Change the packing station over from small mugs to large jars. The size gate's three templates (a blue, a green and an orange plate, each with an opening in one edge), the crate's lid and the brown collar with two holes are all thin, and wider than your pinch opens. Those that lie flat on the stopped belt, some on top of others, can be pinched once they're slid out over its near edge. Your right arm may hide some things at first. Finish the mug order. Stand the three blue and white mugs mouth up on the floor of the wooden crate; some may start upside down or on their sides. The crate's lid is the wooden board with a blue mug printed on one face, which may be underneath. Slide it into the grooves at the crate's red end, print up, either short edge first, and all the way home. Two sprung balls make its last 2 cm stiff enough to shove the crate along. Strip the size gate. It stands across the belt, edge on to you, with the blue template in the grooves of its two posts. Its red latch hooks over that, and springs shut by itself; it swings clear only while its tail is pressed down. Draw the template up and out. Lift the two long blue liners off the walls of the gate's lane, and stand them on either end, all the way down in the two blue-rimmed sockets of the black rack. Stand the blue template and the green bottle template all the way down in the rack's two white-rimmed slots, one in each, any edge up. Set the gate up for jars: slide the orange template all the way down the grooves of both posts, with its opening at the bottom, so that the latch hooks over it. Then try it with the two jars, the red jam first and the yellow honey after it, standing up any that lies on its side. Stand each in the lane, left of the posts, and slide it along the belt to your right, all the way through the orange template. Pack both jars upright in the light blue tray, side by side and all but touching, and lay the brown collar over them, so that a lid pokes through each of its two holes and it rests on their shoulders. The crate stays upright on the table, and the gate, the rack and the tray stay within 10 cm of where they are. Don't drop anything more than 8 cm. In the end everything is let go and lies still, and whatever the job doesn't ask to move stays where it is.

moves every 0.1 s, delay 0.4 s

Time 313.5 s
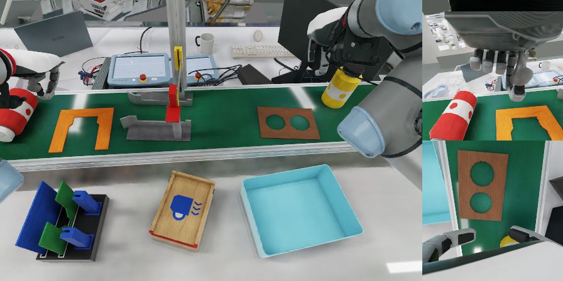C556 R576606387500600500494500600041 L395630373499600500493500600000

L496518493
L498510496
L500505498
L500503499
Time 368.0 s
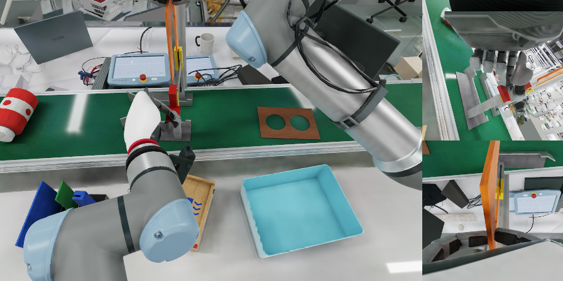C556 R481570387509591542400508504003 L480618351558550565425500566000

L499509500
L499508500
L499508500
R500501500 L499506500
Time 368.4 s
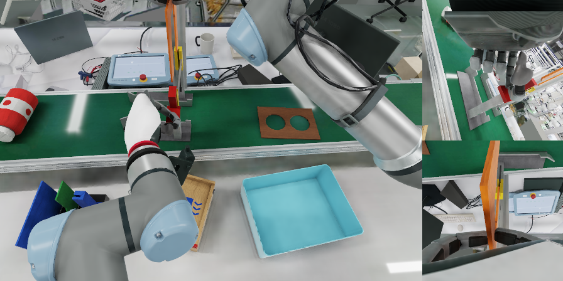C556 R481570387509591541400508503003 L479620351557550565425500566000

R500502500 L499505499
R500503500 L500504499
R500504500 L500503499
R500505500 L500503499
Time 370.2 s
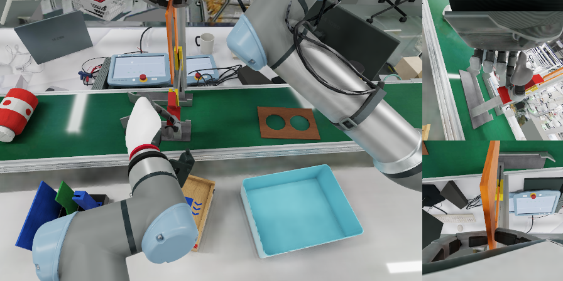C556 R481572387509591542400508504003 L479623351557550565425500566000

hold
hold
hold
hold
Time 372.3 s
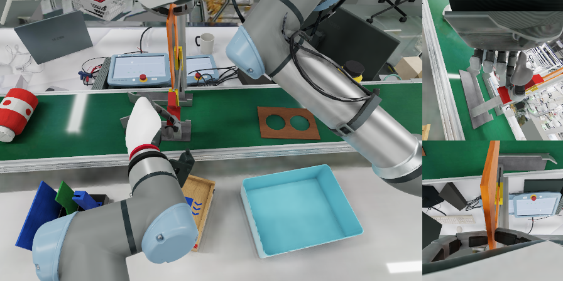C556 R481576388509591542400508503003 L479623351557550565425500566000

R500507499
R500506498502500499500
R500504497
R501504497503500500500
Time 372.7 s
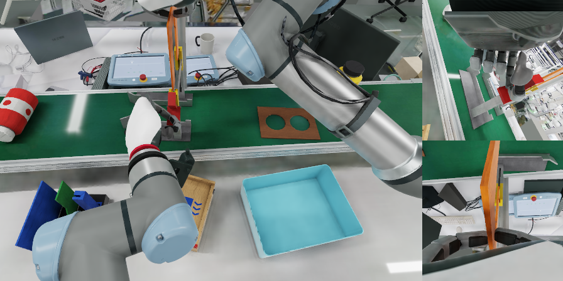C556 R481578388509591541400508503003 L479623351557550565425500566000

R501503497
R501503496
R500503496503500500500
R500503496
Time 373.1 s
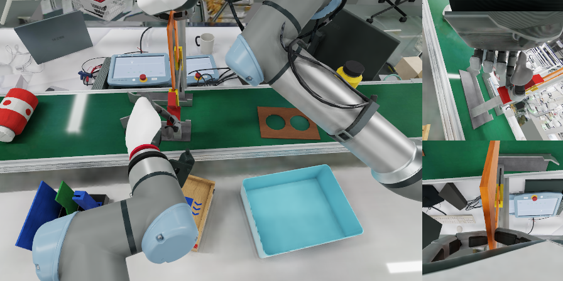C556 R481579387509590543400509503003 L479623351557550565425500566000

R500503497
R500503497
R501503497502500500500
R501503497
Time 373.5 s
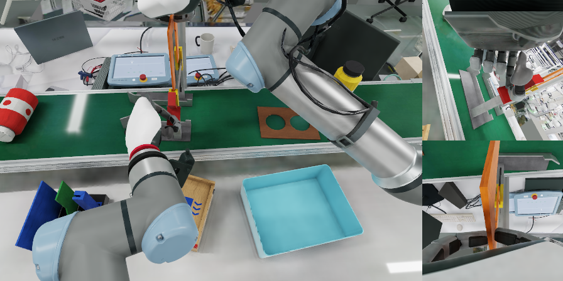C556 R481580387509589545400508503003 L479623351557550565425500566000

R500503497502500500500
R500503497502500500500
R500503497
R500502498
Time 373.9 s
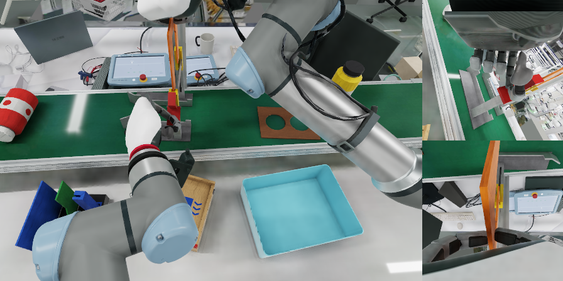C556 R481580386509588546400508504003 L479623351557550565425500566000

R500501498
hold
hold
hold
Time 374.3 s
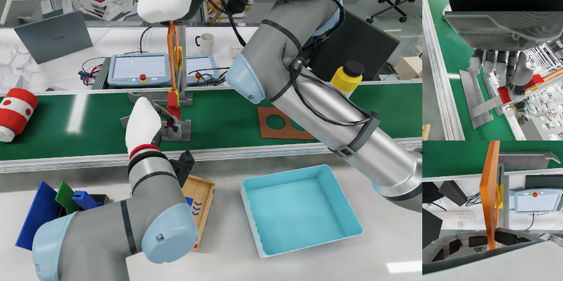C556 R481581385509587548400508504003 L479623351557550565425500566000

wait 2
R500503500500501500500
R499504501
R499506501
R499507501
R499508501
R499509501
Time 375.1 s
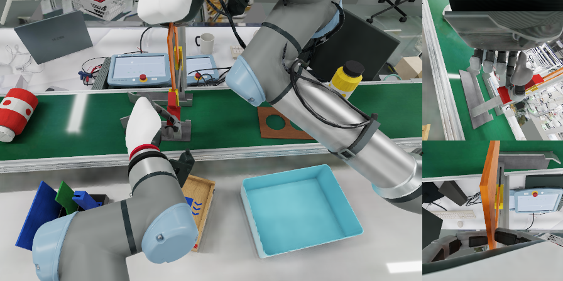C556 R481581385509587548400508504003 L479623351557550565425500566000

R499509501
R500510502
R500510502
R500510502
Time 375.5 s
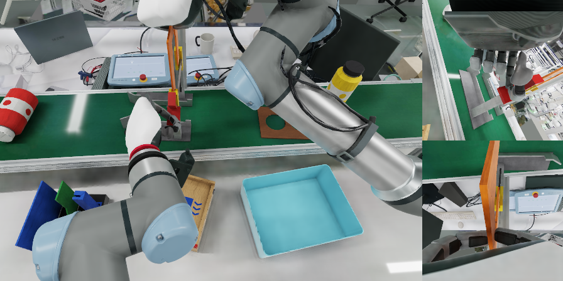C556 R481583385510587548400508505003 L479623351557550565425500566000

R501510502
R501510502
R501510502
R501510502
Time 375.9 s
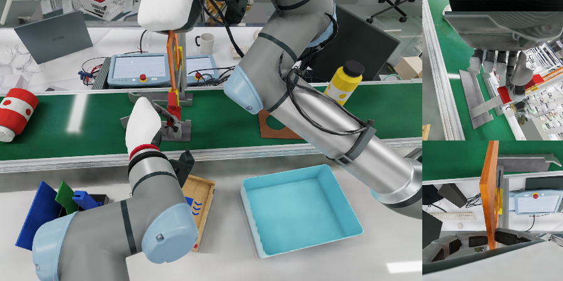C556 R480585385509587548400508505003 L479623351557550565425500566000

R500510502
R500510502
R500510502
R500510502
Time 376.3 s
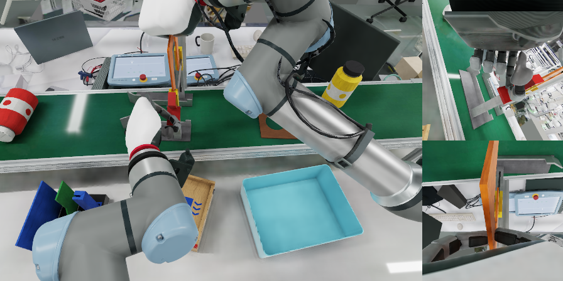C556 R481588385509587548400508505003 L479623351557550565425500566000

R501514502
R501517502
R501515502
R501517502
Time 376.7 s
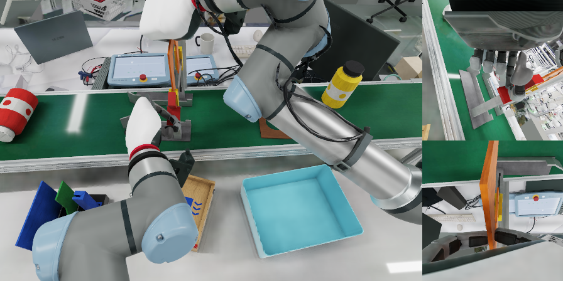C556 R480590385509587548400508505003 L479623351557550565425500566000

R500519502
R500521502
R500523502
R500525502
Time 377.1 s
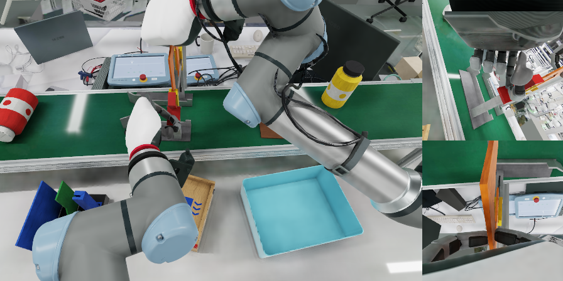C556 R481594385509587548400508505003 L479623351557550565425500566000

R500520501
R500520501
R501519501
R501519501
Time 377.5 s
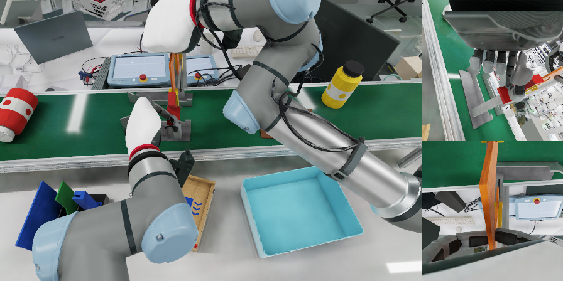C556 R481599385509587548400508505003 L479623351557550565425500566000

R501519501
R500518501
R500517501
R500516501
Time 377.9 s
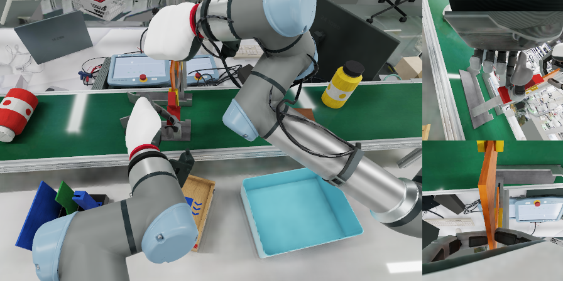C556 R480603385509587548400508505003 L479623351557550565425500566000

R500514501
R500513501
R500511501
R500509501
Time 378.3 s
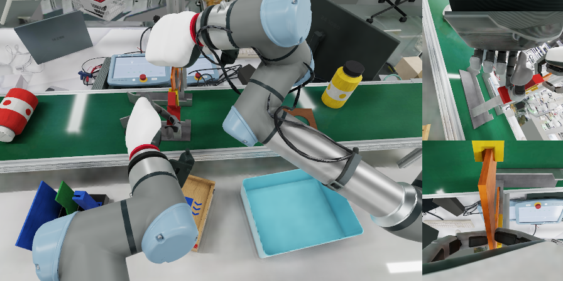C556 R481607385509587548400508505003 L479623351557550565425500566000

R500508501
R500507501
R500507501
R500507501
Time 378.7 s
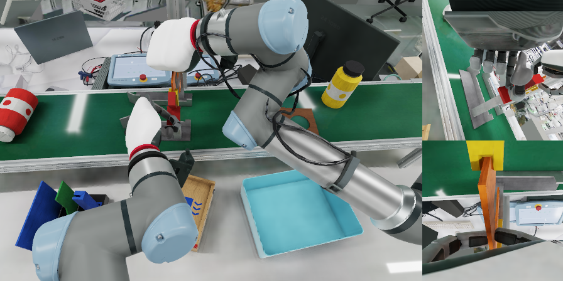C556 R481610385509587548400508505003 L479623351557550565425500566000

R500507501
R500506501
R500506501
R500505501
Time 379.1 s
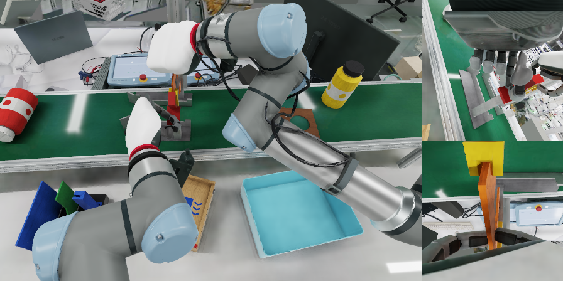C556 R481612385509587548400508505003 L479623351557550565425500566000

R500505501
R500505501
R500505501
R500505501
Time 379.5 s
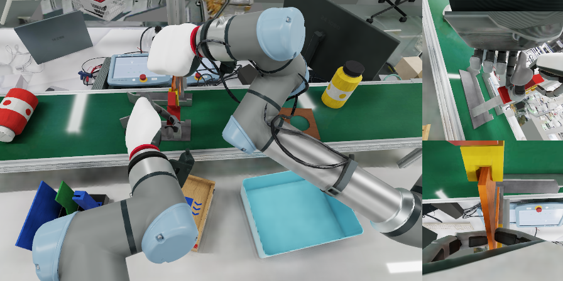C556 R481613385510587548400508505003 L479623351557550565425500566000

R500505501
R500505501
R500505501
R500504501
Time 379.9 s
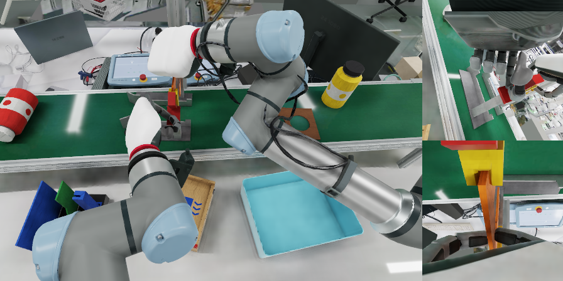C556 R481614385509587548400508505003 L479623351557550565425500566000

R500503501
R500502501
R500502501
hold
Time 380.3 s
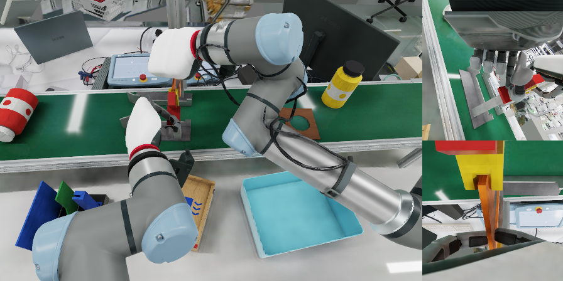C556 R481615385510587548400508505003 L479623351557550565425500566000

hold
hold
hold
hold
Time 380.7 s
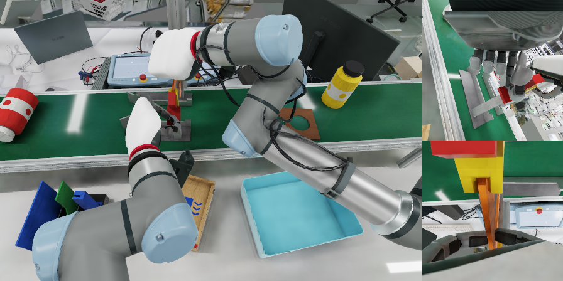C556 R481616385510587548400508505003 L479623351557550565425500566000

hold
R500499501500501500526 L500494500
R500499501500501500526 L500488500
R500494498500501500518 L500484500
R499488495500500500506 L500480500
R498484493 L500480501
R497480491 L500482498
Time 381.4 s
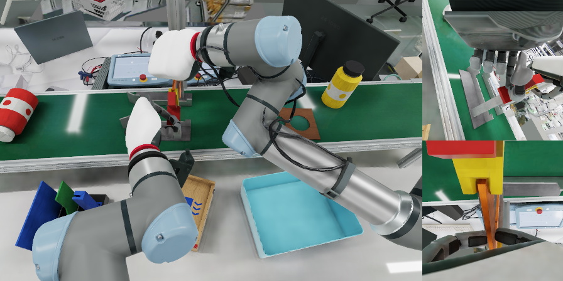C556 R481616385510587548400508505011 L479623351557550565425500566000

R498478491 L501484495
R498477492 L501485492
R499477492 L502486491
R499478493 L502487491
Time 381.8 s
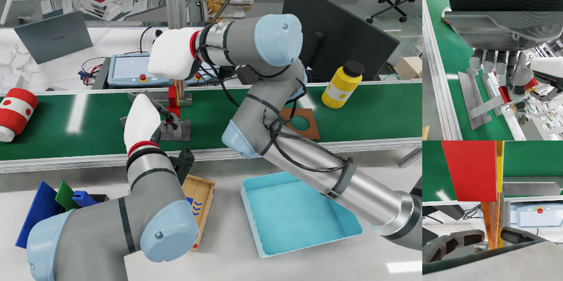C556 R481615384510587548401509505019 L479620351557551565425500566000

R498478493 L502486488
R498477492 L502484486
R498478493 L503484486
R499481495 L502486489501500499540
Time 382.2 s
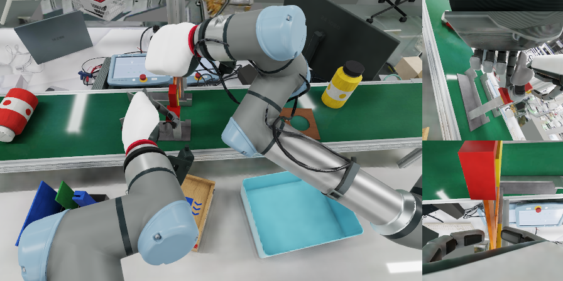C556 R480611382510587548400509505019 L479617349557551565425500566000

R500484497 L502489493501500499540
R500486498 L502492496501500499540
R500488499 L502494498501500499540
R500489500 L502495499501500499540
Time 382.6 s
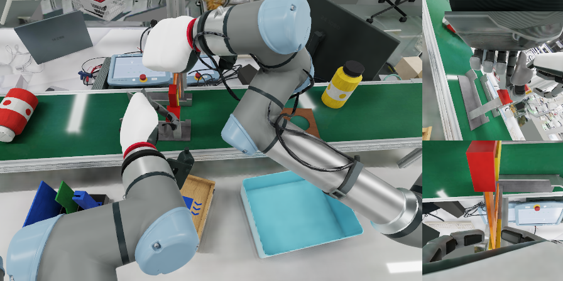C556 R480606380510587548400509505019 L479615346557551565425500566004

R500490500 L501496500501500499540
R500491500 L501497500500500499533
R500492500 L500499500500500500522
R500492500 L500500500500500500510
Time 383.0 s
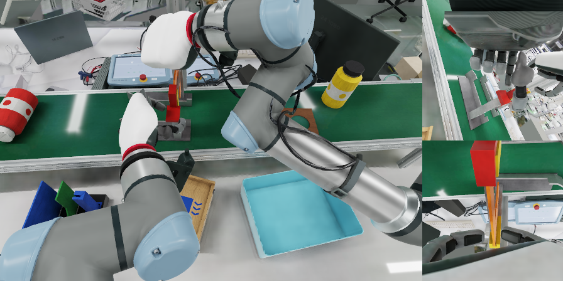C556 R479604379510587548400509505019 L479613345557550565425500566058

R500492501 L500501500500500500505
R500492501 L499501500500500500505
R500492501 L500501500500500500505
R500492501 L500501500500500500505
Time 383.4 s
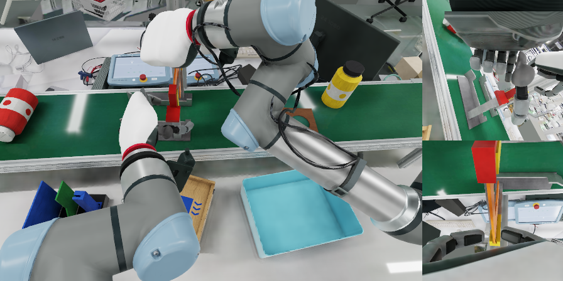C556 R479602379510587548400509505019 L480612344557550565425500566092

R500492500 L499501500500500500505
R500492500 L499501500500500500505
R500492500 L499501500500500500505
R501492500 L500500500500500500505
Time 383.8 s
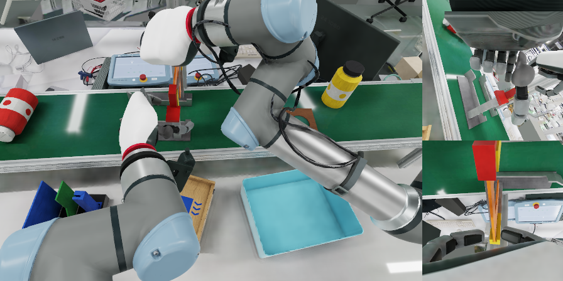C556 R479601379510587548400509505019 L480612344557549565425500566093

R501492500 L500500500500500500505
R501493500
R500494501
R500495501
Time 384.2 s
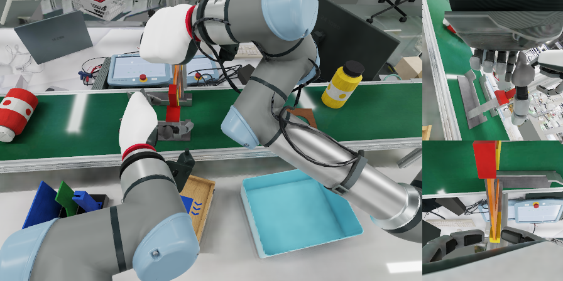C556 R479600379510587548400509505019 L480612345557549565425500566093

R500496501
R500497501
R500498500
hold
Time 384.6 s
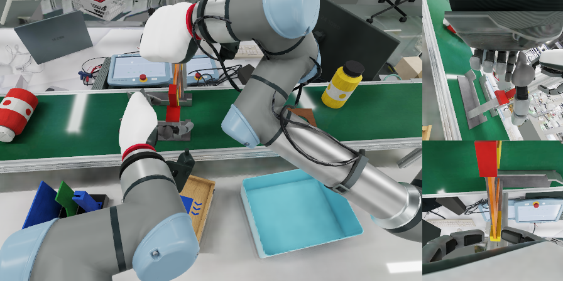C556 R479600379510587548400509505019 L480612345557549565425500566093

hold
hold
hold
R515503505
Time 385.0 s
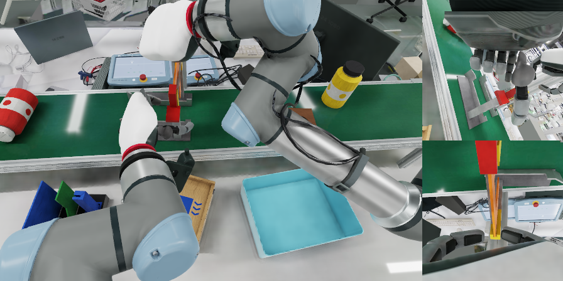C556 R479599380510587548400508505019 L480612344557549565425500566093

R554510516
R609517527
R603517525
R644519525
R612514516
R641514510
R608510505
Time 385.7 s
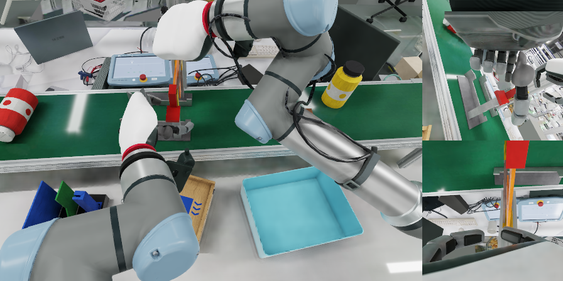C556 R490600383509587548400508505019 L480612344557549565425500566093

R622510498
R606508494
R580506494
R553504495
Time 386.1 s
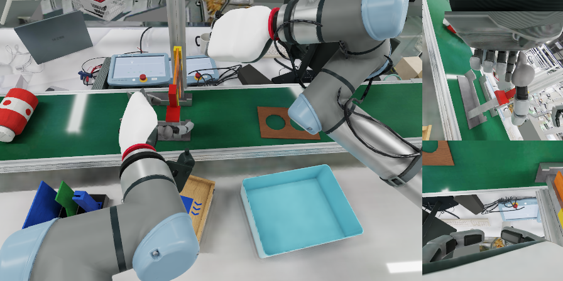C556 R520604387509587548400508505019 L480612344557549565425500566093

R530503497
R516502498
R508502499
R504502500
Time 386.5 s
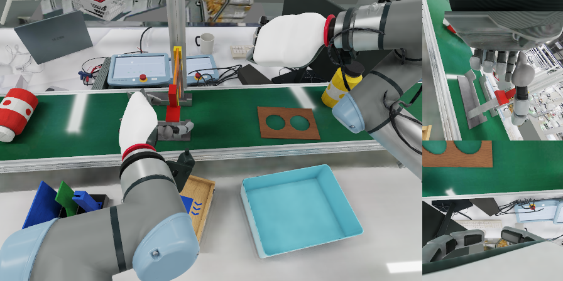C556 R545605386509587548400508505019 L480612344557549565425500566093

hold
hold
R498500500
R498500500
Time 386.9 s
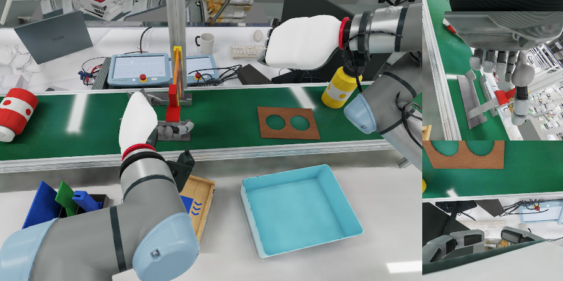C556 R551606385510587548400508505019 L480612344557549565425500566093

R498500500
R498500500
R498500500
R498500500
R498500500
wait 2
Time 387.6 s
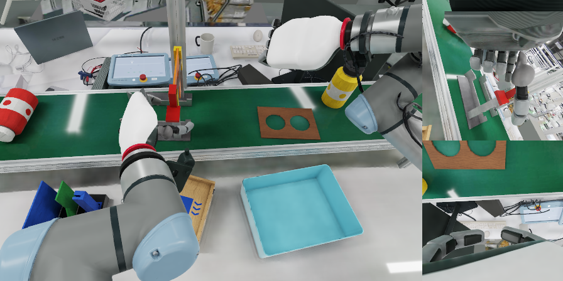C556 R551606386510587548400508505019 L480612344557549565425500566093

hold
hold
hold
L497501502500499499500
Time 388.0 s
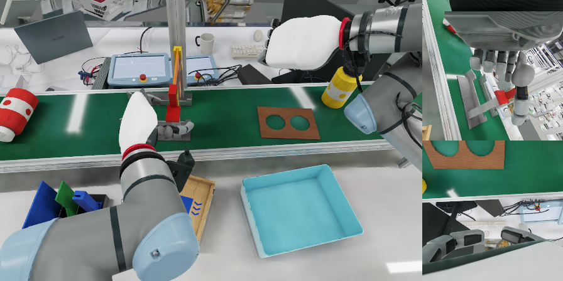C556 R551606386510587548400508505019 L480612344557549565425500566093

L489504506499496494500
L477508513499492487500
L461512522499487478500
L445515529500481469500
L429517535501476461500
L415517539501471454500
L402515540502467449500
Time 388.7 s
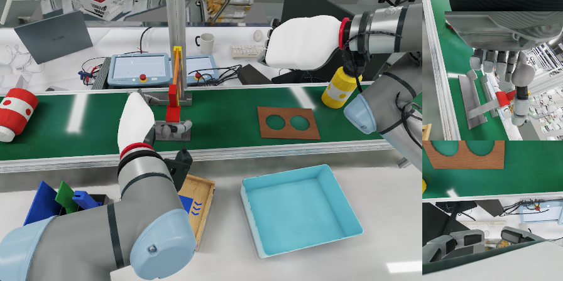C556 R551606386510587548400508505019 L478613346558547567423504564093

L393513538502464445500
L386510534503462442500
L383508528503461442500
L383505520503462442500
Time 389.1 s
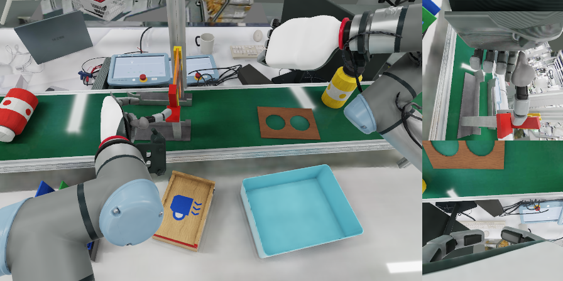C556 R551606386510587548400508505019 L462617354556530577418528549093

L388503512503463445500
L396501505502466449500
L407500498501469454500
L421499494501473460500
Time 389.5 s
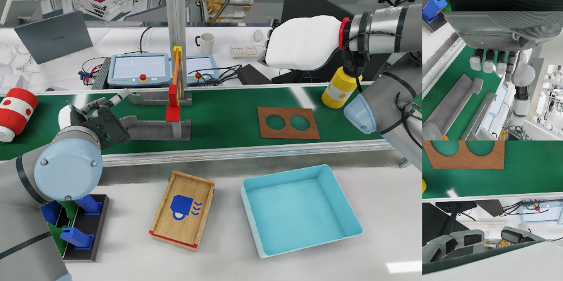C556 R551606386510587548400508505019 L432621364534503594432570522094

L437498492500478468500
L455498492500484476500
L471498494500490485500
L483499496500494491500
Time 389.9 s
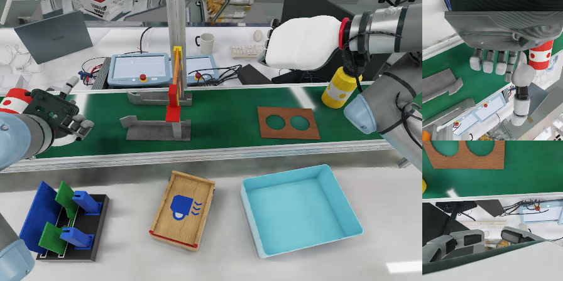C556 R551606386510587548400508505020 L411621366509494599458590509094

L491499498500497496500
L496499499
L498499500
hold
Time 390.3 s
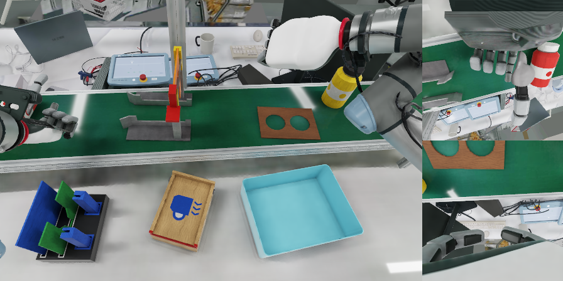C556 R551606386510587548400508505020 L398621364492494600479598504094

hold
hold
L499500501500500499500
L499500503501498497500
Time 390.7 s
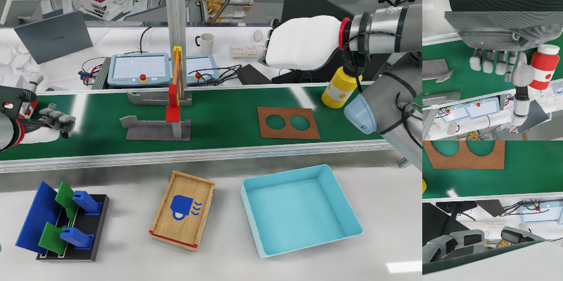C556 R551606386510587548400508505020 L397621364491495599481598504094

L497501508502496493500
L495502513503494488500
L492504519505491483500
L490505523506488478500
L487506527506486474500
L484508530506484470500
L480509531506483466500
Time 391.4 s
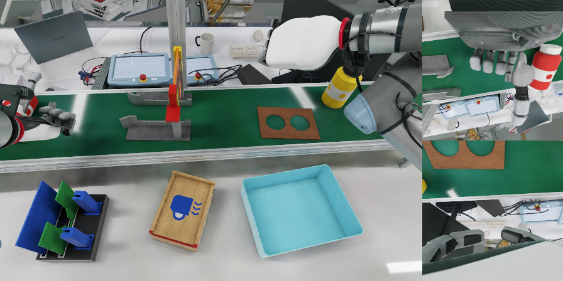C556 R551606386510587548400508505020 L396620365487494599486599505094

L477511531505483463500
L474513529504482461500
L471515526503483459500
L469517522501483458500
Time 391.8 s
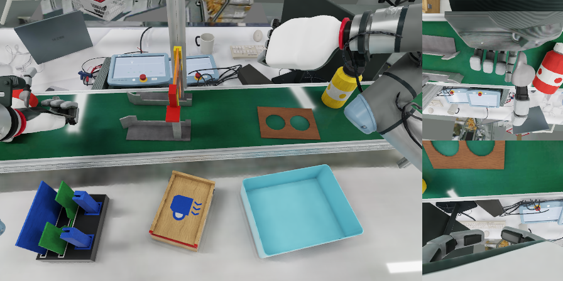C556 R551606386510587548400508505020 L394621372475493597506599509094

L467518518500484457500
L465520512498486457500
L464521506496487458500
L463521499494489459500
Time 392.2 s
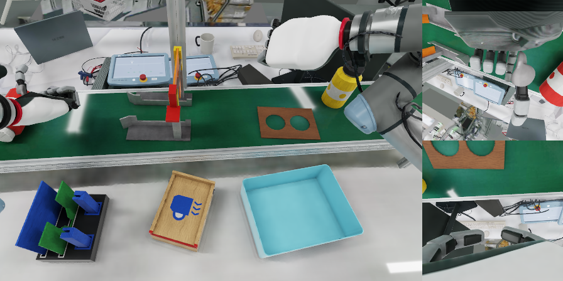C556 R551606386510587548400508505020 L387624380458502591539590517094

L463522492493490461500
L463522486491492463500
L463522480490494466500
L464522475490495469500
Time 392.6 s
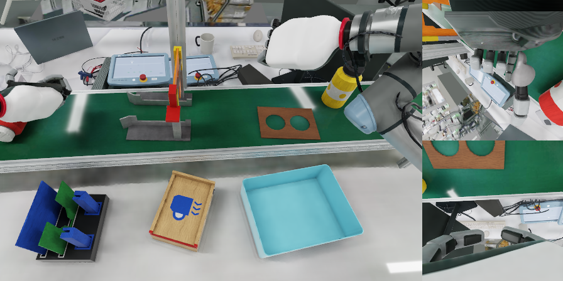C556 R551606386510587548400508505020 L379629383451520585567571522094

L465521471489496472500
L466520469489497475500
L469519468489498479500
L472517469490499482500
